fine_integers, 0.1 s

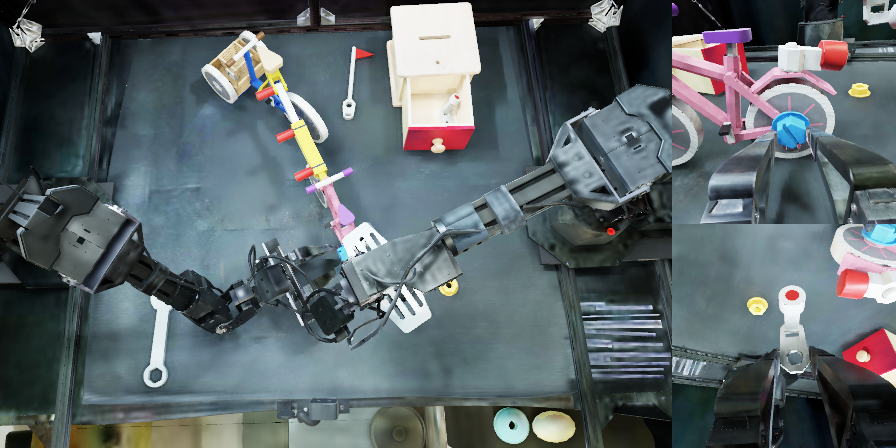R -124 -130 151, 22 -32 -92, 86 51 3, 23. L -72 -30 43, 42 -91 -1, -91 -41 -7, 24. Camera -290 -27 914, 30 0 -95, -3 -100 -1
-12382,-12963,15077,13763,24051,-2465,2311,-7223,-3028,4306,15074,-10447,15598,2363

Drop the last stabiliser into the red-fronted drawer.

-9221,-14307,16195,13161,24092,-2408,28,-7221,-3041,4307,15073,-10444,15598,0
